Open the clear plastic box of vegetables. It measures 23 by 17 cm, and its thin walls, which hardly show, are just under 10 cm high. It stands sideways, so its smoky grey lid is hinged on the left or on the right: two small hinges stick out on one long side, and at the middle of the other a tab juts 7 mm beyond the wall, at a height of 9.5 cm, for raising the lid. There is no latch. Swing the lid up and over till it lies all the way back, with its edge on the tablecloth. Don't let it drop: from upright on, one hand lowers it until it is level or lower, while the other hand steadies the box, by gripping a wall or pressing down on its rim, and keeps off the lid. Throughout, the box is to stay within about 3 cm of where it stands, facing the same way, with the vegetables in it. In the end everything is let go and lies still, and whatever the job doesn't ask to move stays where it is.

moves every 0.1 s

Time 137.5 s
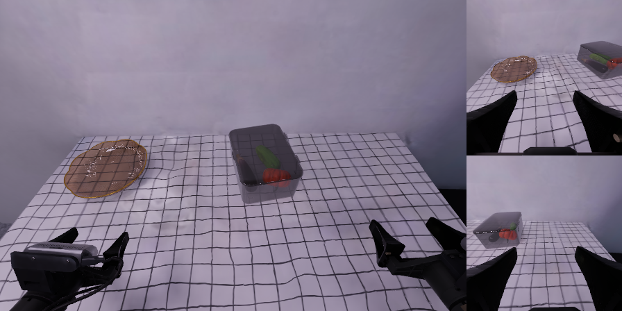C546 R575598294495529595600497506100 L435600294508538592599502490091

R484483514503491499492 L518484508486503489479
R481477517504490499492 L524481512483504486485
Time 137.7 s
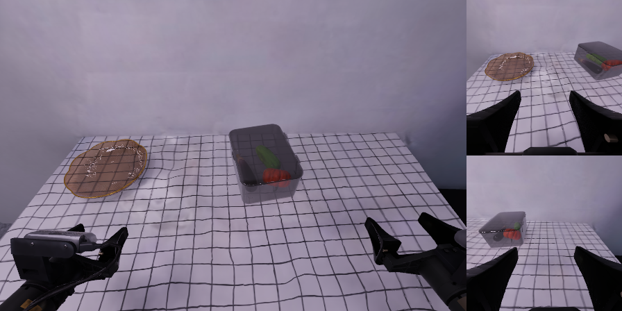C546 R572597296490530595599498511095 L437598295512545589599495489078

R478475520504489499490 L528481517481505485477
R477475521504489499494 L531482521480505484484
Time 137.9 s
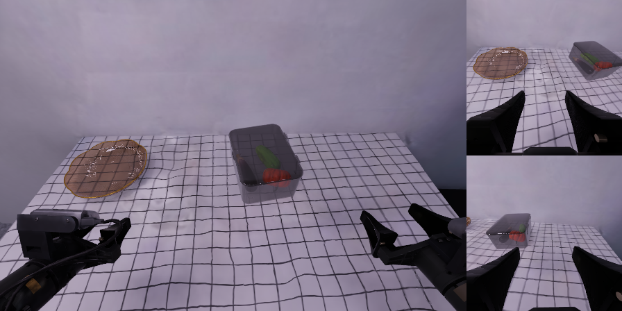C546 R570595298485530594599498516090 L440595297516551584599489487066

R477478522505490499492 L532486526480504484476
R478480523505491499495 L533488529481505485484
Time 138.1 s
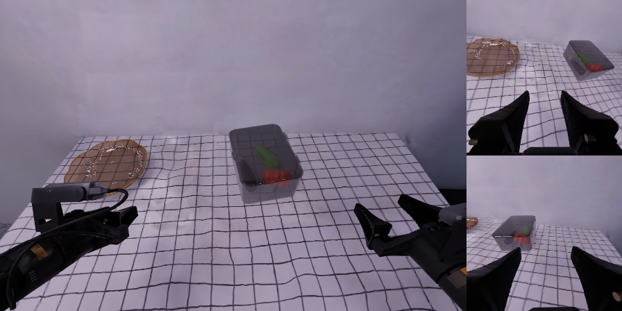C546 R565593302479529593597498523085 L447592303525560576596477487048

R484484517504494499500 L524492522486504489492
R484486517504494498495 L523495523487503489484
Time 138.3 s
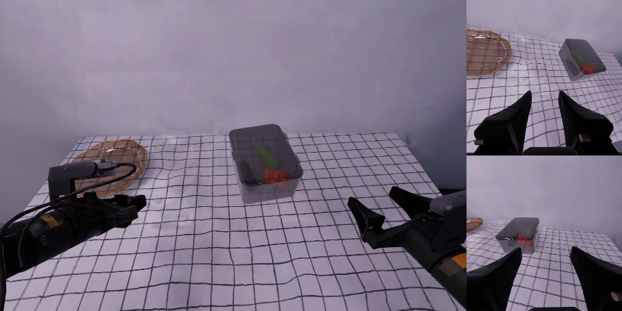C546 R563591305476528593596497526083 L450591307530565570594470487040

R483488518504494498495 L525497527487503489484
R484489517504495498500 L523497525488502490491
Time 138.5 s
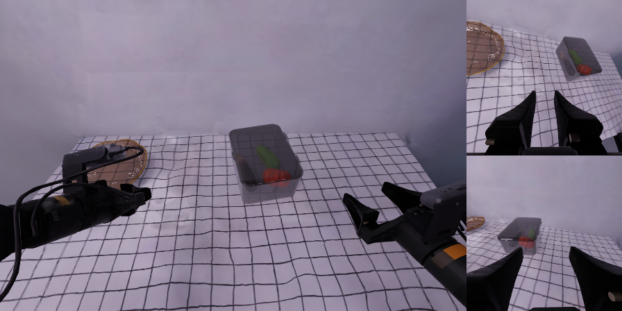C546 R560591307473529592595496530080 L454590311534568565593464489028

R484489517504496499494 L525499528488502489484
R483490518504496499494 L527501529488502488484
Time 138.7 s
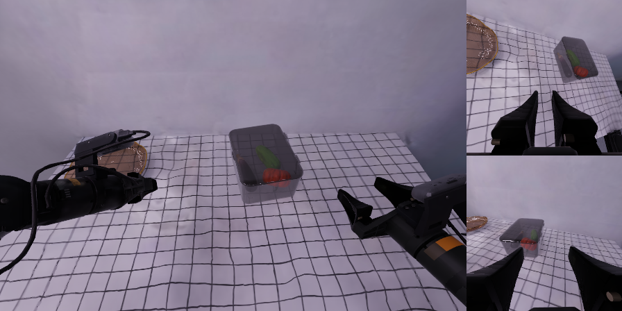C546 R557590309470528591595495532076 L457590316538570561590458492017

R484491517504497498500 L528503529488503488492
R484492518504497498495 L528505530488503488486
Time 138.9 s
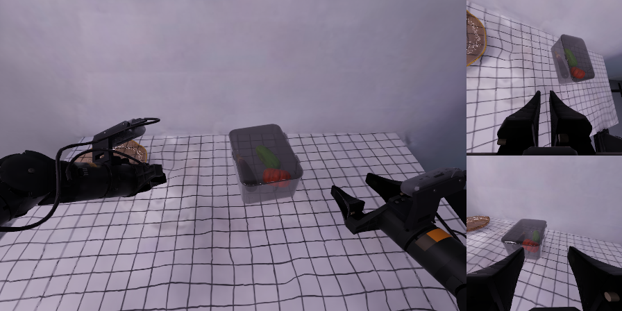C546 R555590311468528591594494535073 L461592321543572555588452495008

R484494518504497497500 L529507531488503488487
R483495518504497497500 L529508531489502488500
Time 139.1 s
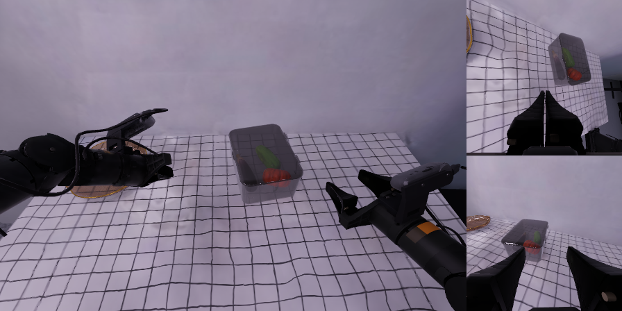C546 R552591314467528590593493536070 L465594327547573550585447497000

R483496518504497497500 L530511531489502488500
R483497517504498497500 L530513531489502488500
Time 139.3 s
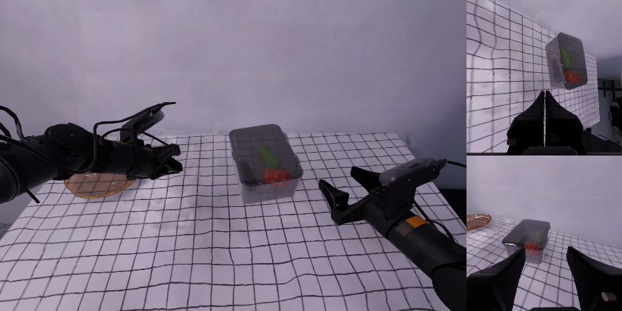C546 R550591316466528590592491538070 L468596332552573545581442501000

R483498517504498497500 L530515532489502488500
R488497513504499498500 L522510521493502491500
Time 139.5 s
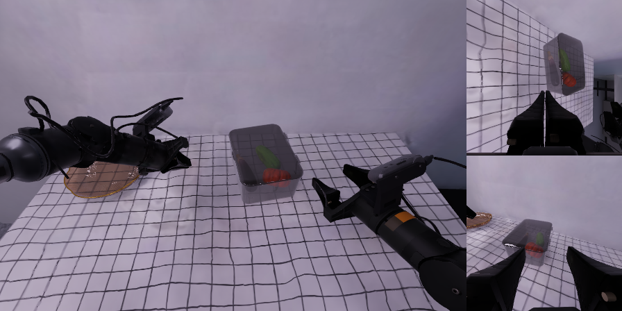C546 R547592318465529589591489539070 L472599338555572542578438505000

R488498513504499498500 L521511520493501491500
R487500512504498497500 L522513520493502491500
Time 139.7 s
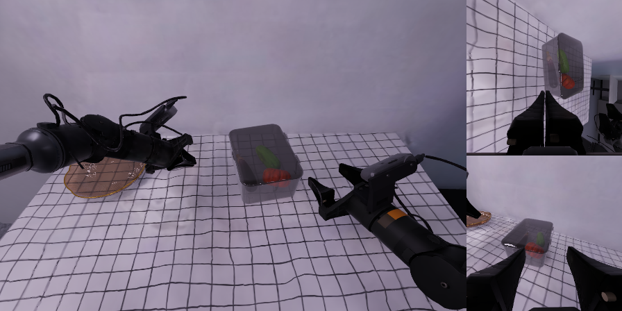C546 R546594320465529589591488540070 L474601341558571539576435507000

R486499512504498497500 L522514522493501491500
R489498510504499497500 L519511516495501493500
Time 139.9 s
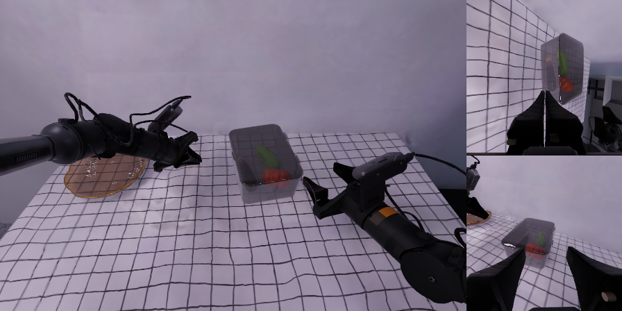C546 R543595321465529589590486541070 L477604345561571537573432510000

R490497509504499498500 L516509512496501494500
R492497508504500498500 L515507510497502494500
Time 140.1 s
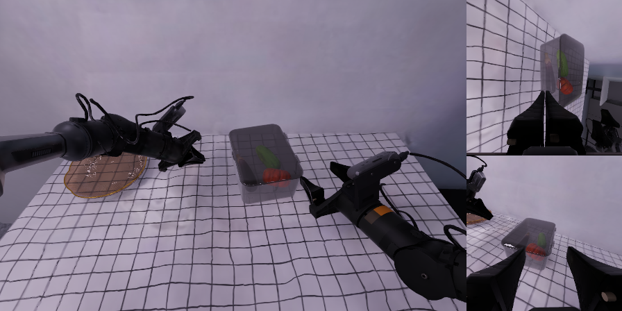C546 R542595322465529589590484541070 L478606348562570535571431512000

R493498507503500499500 L514507509497502494500
R494497507503500499500 L513505507497502495500
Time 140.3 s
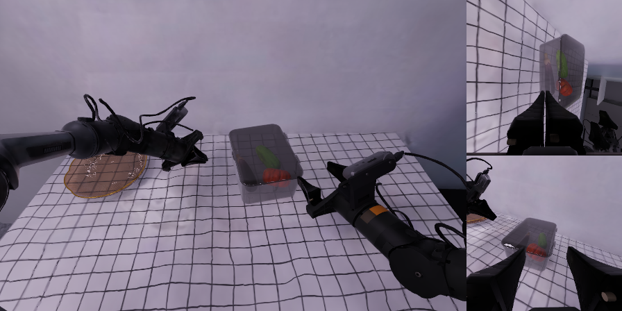C546 R541596322465529589590483541070 L480608349564569534570429513000

R495497506503500499500 L511504505497502496500
R495496506503499499500 L510503504498501496500
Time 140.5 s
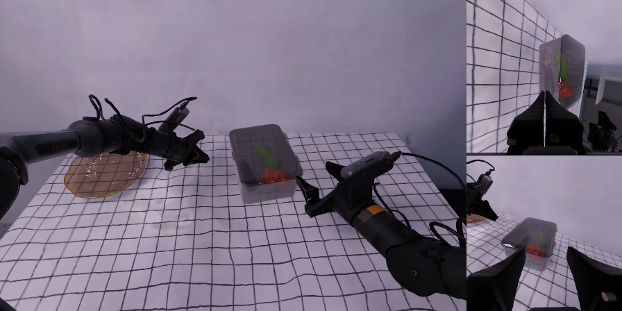C546 R541596323465529589590483541070 L480609350565569533569429513000

R495496505503500499500 L510503504498501496500
R495496505503500499500 L510503504498501496500
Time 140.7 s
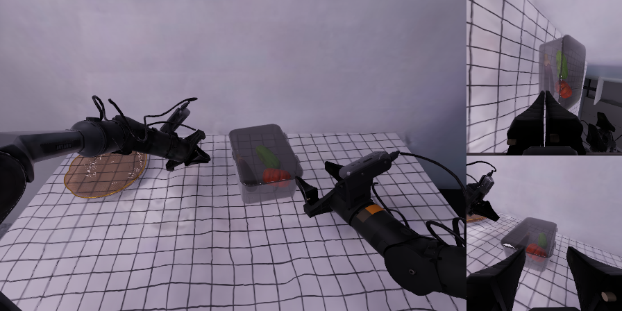C546 R540597323465529589589482541070 L481610351565568533568428515000

R495496505503499499500 L510503504498502496500
R496495505 L509501501499502497500
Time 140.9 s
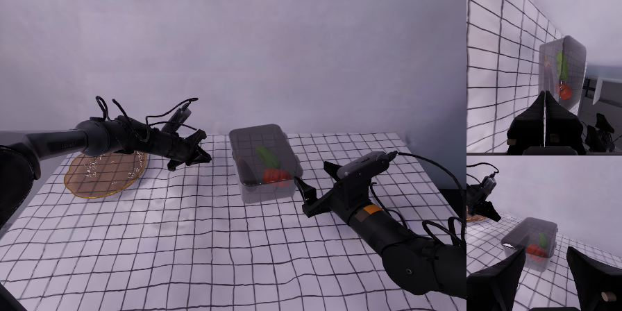C546 R540597323465529589589482541070 L482610352566568532567427515000

R497495504 L508499499
R497494504 L506498499
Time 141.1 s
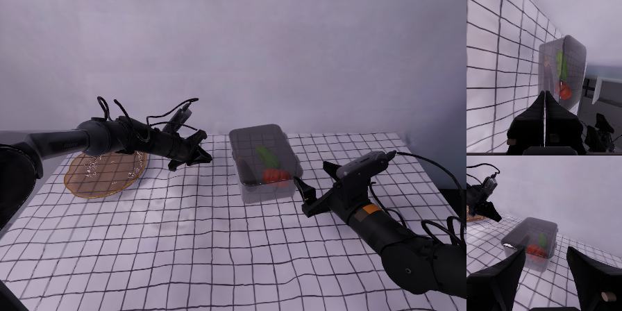C546 R540597323465529589589482542070 L482611352566568532567427515000

R497495503 L506498499
R497495503 L506498499
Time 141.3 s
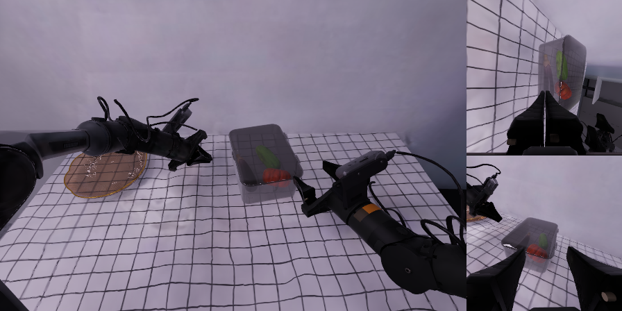C546 R539597324464529589589481542070 L482611352566568532567427515000

R498495503 L506498499
R499497502 L505498498
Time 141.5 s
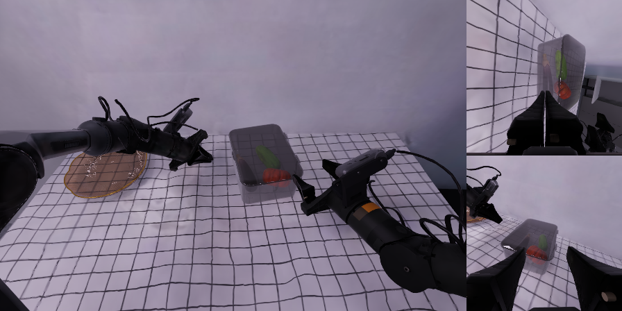C546 R539596324464528589589481542070 L483610352567567532566427515000

L503498499
hold
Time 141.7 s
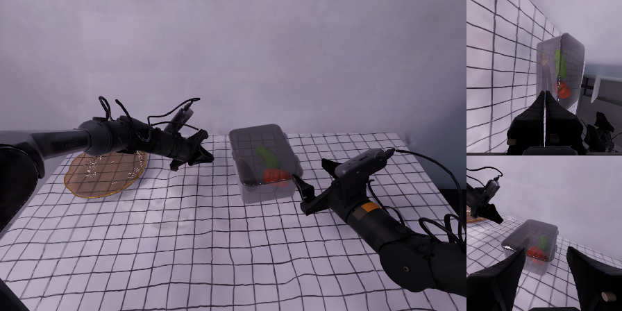C546 R539596324464527589589480542070 L483610352568567531566426515000

hold
hold
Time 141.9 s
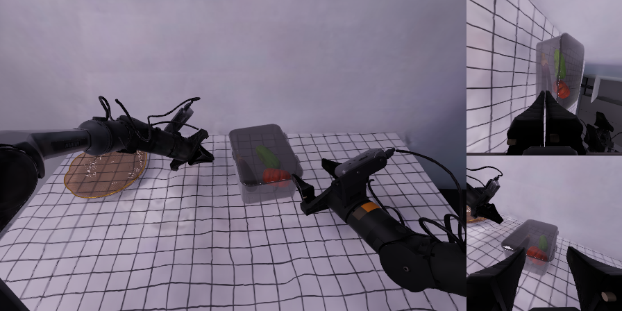C546 R539596324464527589589480542070 L483610352568567531566426514000

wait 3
L502505502
R500499500 L505511504500500498500
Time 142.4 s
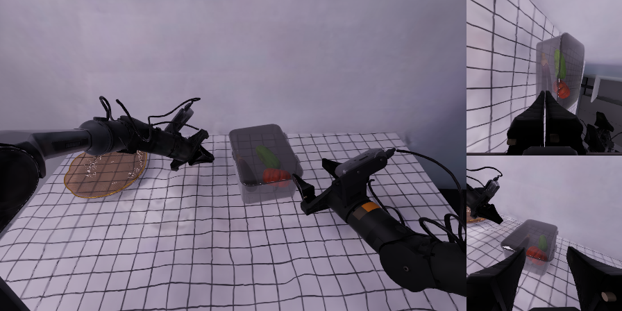C546 R539596324464527589589480542070 L484611352568566531566426515000

L512520509501500496500
L517526514502500494500
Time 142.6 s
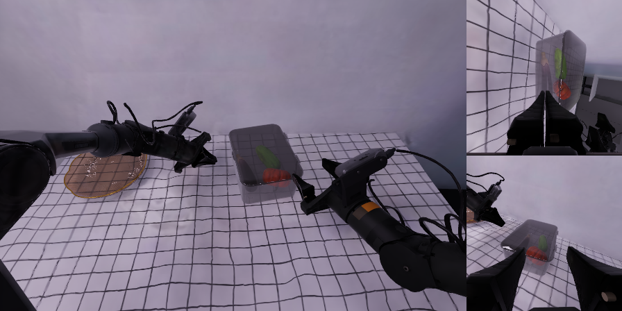C546 R539596324464527589589481542070 L486614353570565530564424514000

R501498500 L523525516502499493500
R501498500 L526521517503499493500
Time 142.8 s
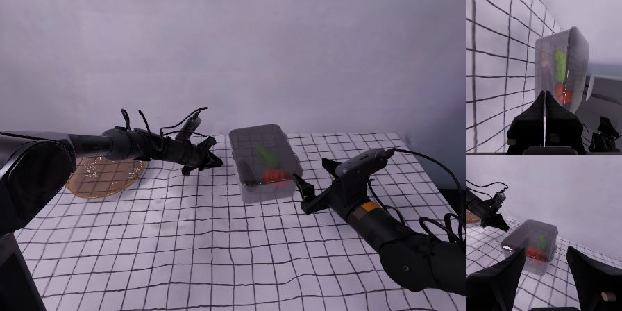C546 R539595325464527589589481541070 L490619355573561530560421514000

R501497499 L526511514503499493500
R501497499 L524505512503499494500
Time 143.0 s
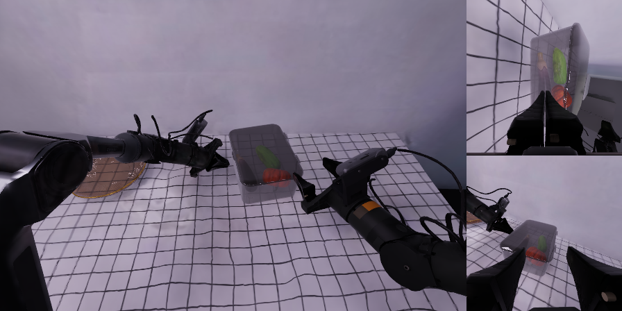C546 R540595325464527590589481541070 L495621357576558531557419513000

R501496498 L517500509502499496500
R501497498 L512499506502499497500
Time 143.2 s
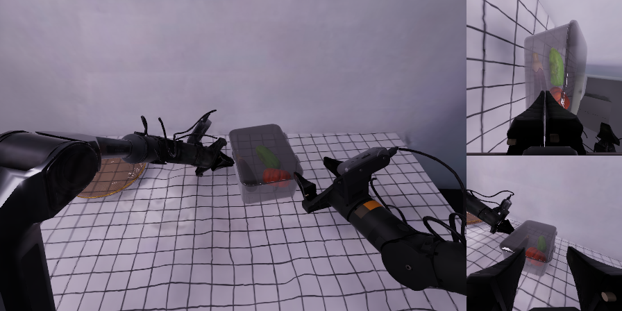C546 R540595325464527590589481541070 L498621358577556531555417513000

R500497498 L506497504
R500497499 L504497503
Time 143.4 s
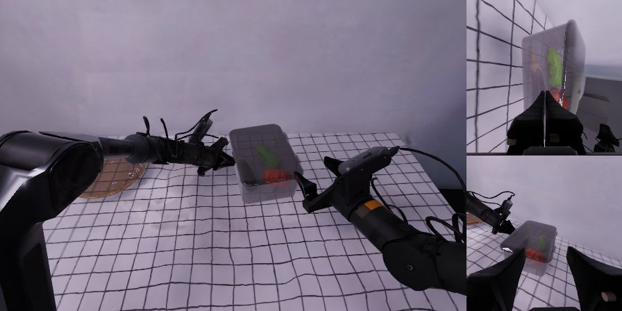C546 R540594325464527590589481541070 L499621359577555532554417512000

R501496499 L502493502
R501496499 L501489501
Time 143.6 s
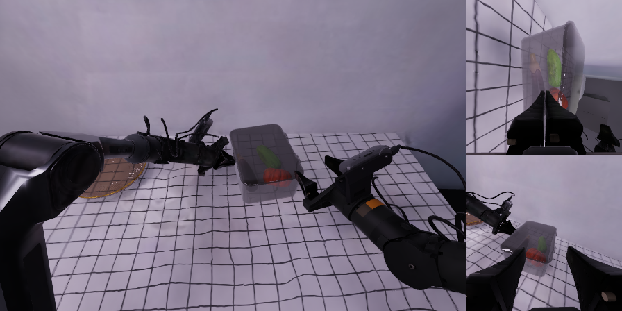C546 R540594325464527590589482541070 L499620359577554532554417512000

R501496498 L500483501
R501497498 L500476500
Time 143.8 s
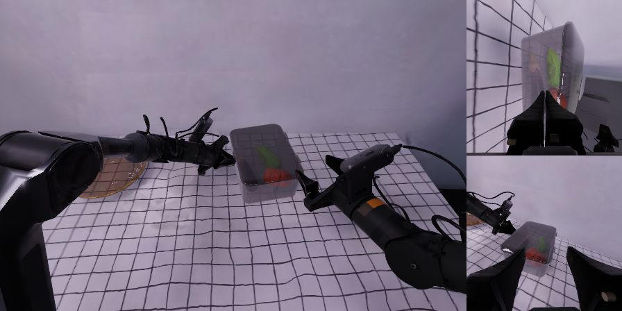C546 R540593325464527590589482541070 L499619359577555532554417513000

R500497498 L502466501
R500497498 L503460501
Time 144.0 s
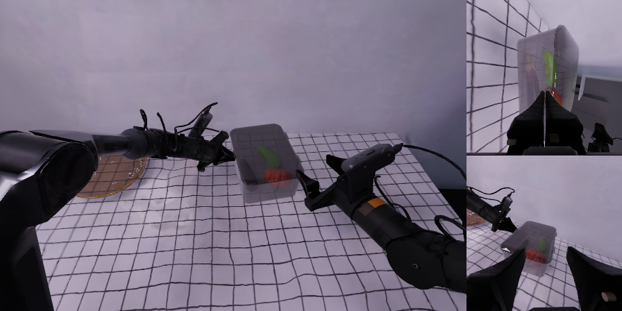C546 R541593325464527590589482541070 L499616359577555532554417513000

R500498499 L506455501502498504500
R500498499 L509451501502496506500
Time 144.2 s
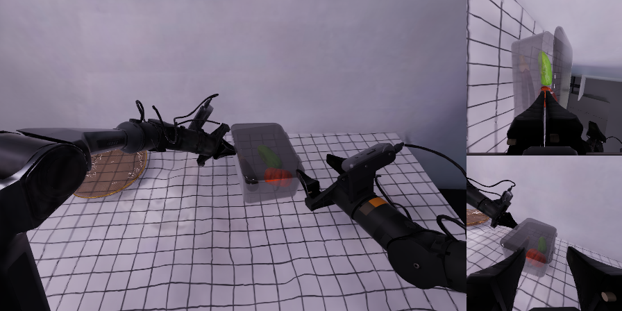C546 R541592325464527590589481541070 L500609360576556533555418513000

L509459501503496506500
R500499498 L511461502504494508500
